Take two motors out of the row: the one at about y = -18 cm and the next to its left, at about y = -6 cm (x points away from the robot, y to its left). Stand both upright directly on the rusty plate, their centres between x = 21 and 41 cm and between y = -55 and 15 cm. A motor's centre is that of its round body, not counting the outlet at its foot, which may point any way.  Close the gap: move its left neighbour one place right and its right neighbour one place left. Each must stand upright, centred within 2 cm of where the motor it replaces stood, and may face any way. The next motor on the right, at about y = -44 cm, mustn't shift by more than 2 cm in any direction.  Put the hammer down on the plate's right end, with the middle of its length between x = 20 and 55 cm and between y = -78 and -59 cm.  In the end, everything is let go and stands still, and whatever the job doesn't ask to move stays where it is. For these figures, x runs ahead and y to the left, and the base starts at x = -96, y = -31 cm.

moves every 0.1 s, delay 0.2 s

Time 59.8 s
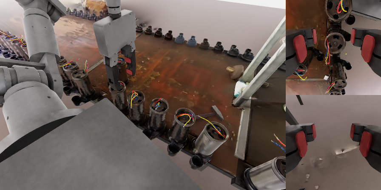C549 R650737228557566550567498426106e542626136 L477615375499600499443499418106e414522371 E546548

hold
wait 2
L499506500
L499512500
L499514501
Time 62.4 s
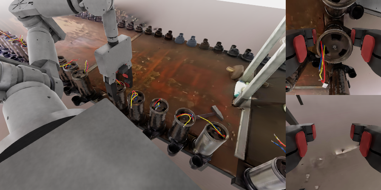C549 R650737228557566550567498426106e542626136 L472640379500600501443500418106e405540375 E546548

L497505502
L497505502
L497505502
L497505502
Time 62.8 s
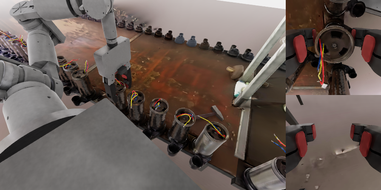C549 R650737228557566550567498426106e542626136 L470642380499600501443500418106e404542375 E546548

L497504502e498511501
L498504501e498511501
L497504500
L497503501
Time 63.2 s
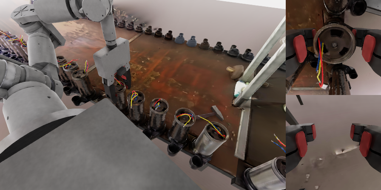C548 R650737228557566550567498426106e542626136 L470644380500600501443500418106e403545375 E546548

L498503502
L498503502
L498503501
L498504501
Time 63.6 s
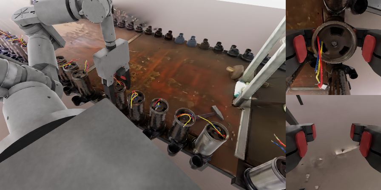C548 R650737228557566550567498426106e542626136 L468645381499600501443500418106e402546375 E546548

L498504501e499509501
L499503501e500510501
L498504501
L498503501
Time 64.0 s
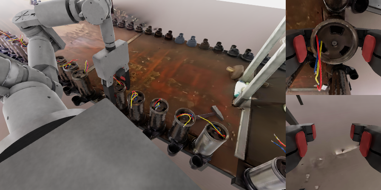C548 R650737228557566550567498426106e542626136 L468646381500600500443500418106e402548375 E546548

L499502501
hold
hold
hold
